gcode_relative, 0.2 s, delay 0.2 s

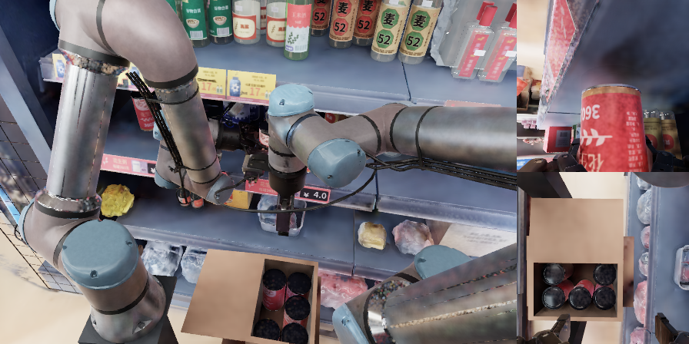R 180 -28 -231, 0 -3 -100, 100 -8 0, 88. L 430 10 -213, 27 -90 -35, 96 29 -1, 66. Camera -328 -6 373, 74 6 -67, 8 -100 0

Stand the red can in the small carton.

T1 G91 G1 X5.0 Y2.3 Z10.6 A0.1 B0.0 C0.0 S87.4
T2 G91 G1 X-11.8 Y-1.3 Z-0.4 A0.0 B0.0 C-1.2 S25.2
